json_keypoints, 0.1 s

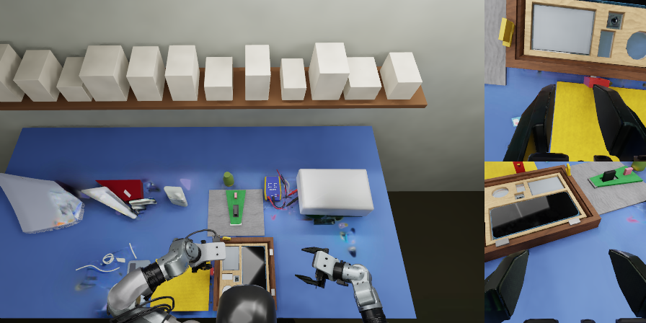R 226 -156 94, 26 82 -50, 95 -31 -1, 75. L 226 131 81, 2 -35 -94, -99 -13 3, 33. Camera 49 15 1095, 46 2 -89, 4 -100 -1
{"right": {"points": [195.0, -254.8, 154.0, 181.0, -141.4, 94.2, 271.1, -170.4, 92.9]}, "left": {"points": [223.2, 172.6, 193.4, 199.2, 127.7, 81.5, 252.1, 134.5, 80.2]}}

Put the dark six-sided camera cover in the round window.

{"right": {"points": [195.0, -254.7, 154.0, 180.7, -141.2, 94.1, 271.3, -170.4, 92.8]}, "left": {"points": [260.0, 238.5, 192.7, 234.3, 193.8, 80.2, 294.1, 202.6, 79.3]}}
